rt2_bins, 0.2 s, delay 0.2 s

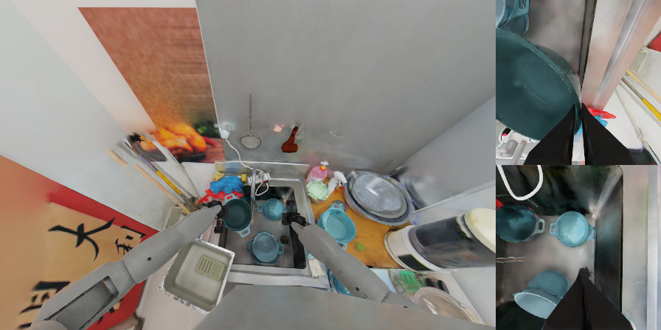R 447 -188 275, 46 0 -89, -1 -100 0, 0. L 445 210 332, 24 0 -97, -4 100 -1, 10. Base. Camera 161 57 1159, 62 0 -79, 1 -100 0

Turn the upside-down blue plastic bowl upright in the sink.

0 128 128 128 128 128 128 255 129 128 129 128 128 128 255 128 128 128
